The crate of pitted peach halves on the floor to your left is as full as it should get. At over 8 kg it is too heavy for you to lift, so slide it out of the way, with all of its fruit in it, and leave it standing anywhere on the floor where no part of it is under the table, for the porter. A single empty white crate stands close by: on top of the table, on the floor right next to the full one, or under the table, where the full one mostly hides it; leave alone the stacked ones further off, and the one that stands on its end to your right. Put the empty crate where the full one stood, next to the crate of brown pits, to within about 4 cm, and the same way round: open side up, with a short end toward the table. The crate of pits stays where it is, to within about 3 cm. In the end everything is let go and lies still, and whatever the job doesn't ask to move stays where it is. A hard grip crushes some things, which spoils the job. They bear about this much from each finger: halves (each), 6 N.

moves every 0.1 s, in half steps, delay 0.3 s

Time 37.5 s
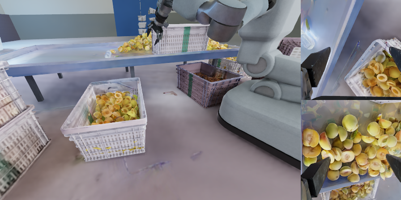C531 R671506594484587547455451574080e744403503 L502526495466579551559561447081e565502381

R484478492509482489500 L505446550507490488500
R490486494505488491500 L499470528504494493500
R490488494505490491495 L503476530504494490494
R488484493506486490495e509504505 L506468544506490487494
R485482491509482489500e512504507 L505454553506490487500
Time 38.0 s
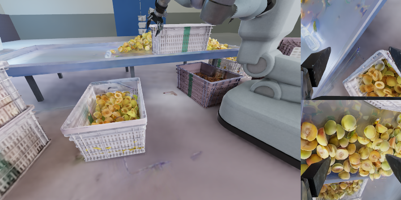C531 R670503593485586549444452567080e745404502 L503516503468579553566559454081e559489386

R487486494506490494500 L503478530504494490500
R488490493504490493500 L499482532502492492500
R486488492506484490500e501500506 L506476548506490487500
R483484490508482486500e503502507 L506464560506490487500
R486490492504490493500 L499482532502494492500
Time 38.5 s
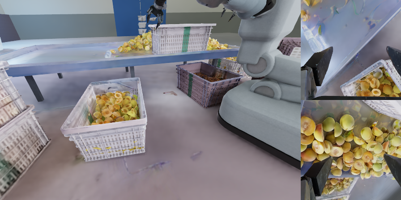C531 R667500591486584552433454557076e746404502 L504507514471579555576553463076e555475393

R485492493504488493494 L499486537502494492494
R484490495506484490494 L504482554506490487494
R479488492508484486495 L506474567507488488500
R487492494505490491500e501500514 L500488538504492493500
R486494496505488491500e506502520 L495494535502492492500
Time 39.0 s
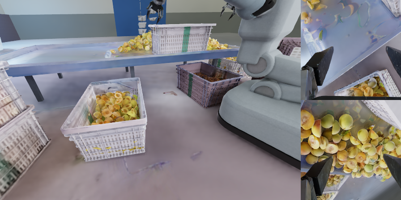C531 R664498589487583555423457547073e746404502 L505500525474579556583548471073e553465400

R481496493505486491500 L500490554506490487500
R476494490507482488500 L500482566505488489500
R485496493505488491500 L494492536502492492500e515444537
R485500493505490491500e497500517 L491498537502492492500
R483500494506486490500e494498522 L495498553506488490500
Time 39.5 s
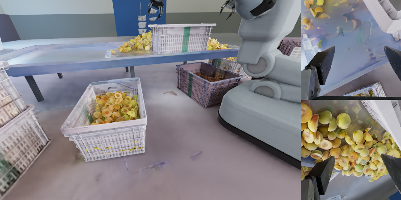C531 R660496587488581558414462535070e744403504 L507494540477578559589541480070e553451411

R476502490506482487500 L501496571507488488500
R485502493504490490500 L500500542502492492500e513464543
R486504496505490491500 L494502541504492490500e512468545
R482502496506486490500e494500522 L493502554506488490500
R478504494507482488500e492500528 L493504569507488488500
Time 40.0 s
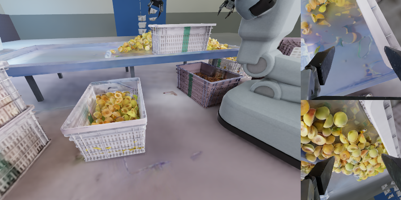C531 R656496586488578561407469522070e741402506 L508492555479577560594533490070e555440425

R485506493502488492500 L497508543504494490500
R486508492504488490500 L494506544504492490500e515476549
R483508494507486488500 L497508559507488488500e518474563
R478508494507482488500e485498521 L492512570505486491500
R487508494504488490500e498502529 L486514538502490492500
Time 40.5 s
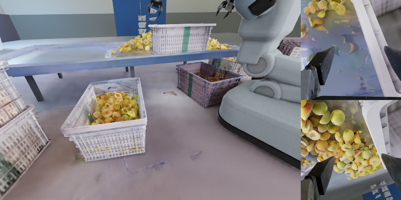C531 R652496585487576563404475511070e739402509 L508491567481576563597525498070e556437436

R486510492502490492500 L491514541504492490500
R481510493505486489500 L491512558507490488500e515494561
R478510494507482485500 L496520572507488488500e520494578
R487508494505488491500e493502524 L486518538503490495500
R489508495504490493500e497504528 L482520533503490495500
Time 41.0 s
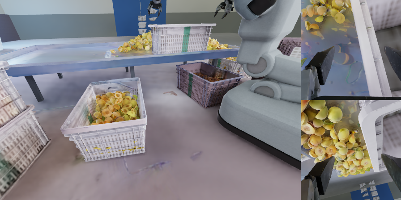C531 R647497584486574566401485497070e736401513 L509493584484574566599514509070e559434451

R487512494504488490500 L484518544505490491500e513506552
R485510493505486489500 L493520550505492491500e517504560
R487508494504490490500 L485516536503492495500
R491506495501492494500e497504524 L482514522503492495500
R492504498503494495500e502506532 L487514520502494497500
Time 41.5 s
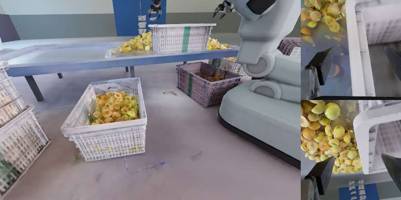C531 R644498584485572568401492486070e733401516 L509496595484572567599507516070e562435463

R492504498502494497500 L493510519502496497500e516498531
R493506496502494497500 L494510517502496497500e519494530
R497506498 L486508508
R498506496 L485506505503496499500
R497504498499496497500e502506520 L490508508
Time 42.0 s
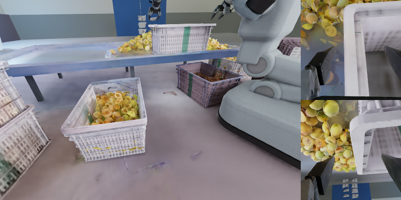C531 R642499583484571569402498480070e731401519 L509499602485572568598502520070e564436472

R497504498e501506524 L494508510501498498500e512500519
R497504498501496498500 L494506510501498498500e515496521
R497502498 L490506505
L487504499
Re498502511 L492504498
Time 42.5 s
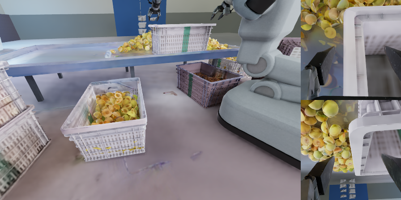C531 R641499583484570569403499477070e731402522 L508500605485571569598500522070e566436476

Re498502511 L495504497
L495504497
L495502497
L495502497
L497500498
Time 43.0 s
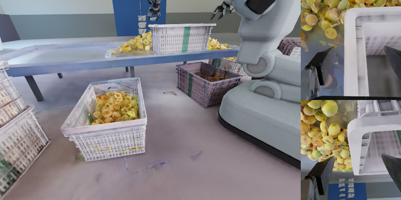C531 R641500583483570569403500477070e731402523 L507500605484571569598500522070e567436477

hold
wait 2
R496518514 L489518510501498498500
R490536527499500497500 L480538518
R494552536 L482558526
R491552541 L491558530
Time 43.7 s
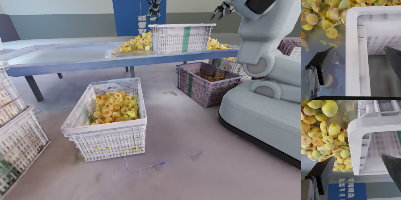C531 R640500583483570569403499476070e730402524 L506500605484571569597500523070e567437478

R493544538 L495546527
R497536531e478514543 L495538523
R497516520500502500460e493510531 L496520514503498499460
R499506506499502502460 L501506506503498499460
R496496502501500503460 L503500502500500500460
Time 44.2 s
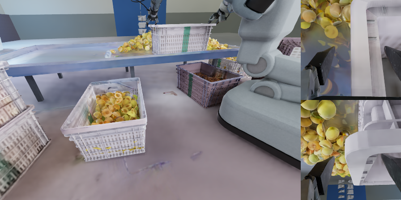C531 R638512592484570569403501476070e722403531 L502513611484571569597500524070e565446484

R496496502499500502460 L503498502500502500460
R499498502500500500471 L503498502500502500470
R499498502500500500486 L502502501500500500486
R499496502500500500486 L502502501500500500487
R499496502500500500486 L502500501500500500487
